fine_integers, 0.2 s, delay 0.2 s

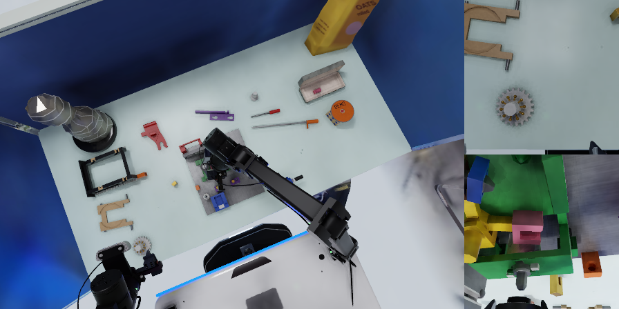R 407 7 74, 13 49 -86, -97 25 0, 27. L 230 272 194, 47 -1 -88, -2 -100 0, 79. Camera 284 -35 968, 14 -6 -99, -37 -93 0
40673,740,7412,-16486,21222,4475,2715,22968,27199,19372,30412,-321,7522,7855

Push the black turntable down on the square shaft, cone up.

40661,710,6559,-16426,21121,4555,0,22956,27180,19360,30416,-307,7527,7869
